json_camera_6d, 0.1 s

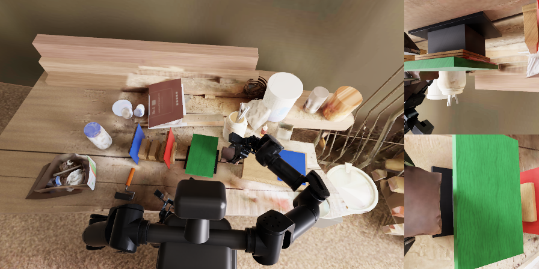R 150 114 1300, -60 35 72, 16 -83 53, 77. L -54 247 1231, 50 -73 47, 7 -50 -86, 31. Camera 1292, 1 -49 -87
{"right": {"position": [0.150, 0.114, 1.300], "rotation": [-0.786, -0.433, -0.441, 0.161, -0.833, 0.530], "gripper": 0.077}, "left": {"position": [-0.054, 0.247, 1.231], "rotation": [-0.864, -0.462, 0.201, 0.070, -0.504, -0.861], "gripper": 0.031}}

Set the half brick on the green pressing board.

{"right": {"position": [0.108, 0.090, 1.245], "rotation": [-0.714, -0.475, -0.514, 0.162, -0.827, 0.539], "gripper": 0.037}, "left": {"position": [-0.112, 0.266, 1.214], "rotation": [-0.780, -0.593, 0.202, 0.270, -0.609, -0.746], "gripper": 0.032}}
